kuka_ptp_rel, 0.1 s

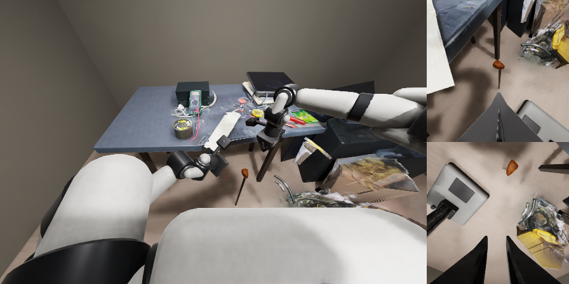R joints -60 44 -63 -100 81 79 12, 445 -162 106, 0 0 -100, 68 -73 0, 23. L joints 6 50 -31 -148 25 52 -2, 406 10 65, 49 -59 -65, -77 -64 0, 0. Torso joints 689. Base. Camera 65 58 548, 68 0 -73, 0 -100 0

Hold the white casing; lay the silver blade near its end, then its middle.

R: GRIP(23.4)
SET_base({forward 4.8, left 1.3, turn_left 0.00})
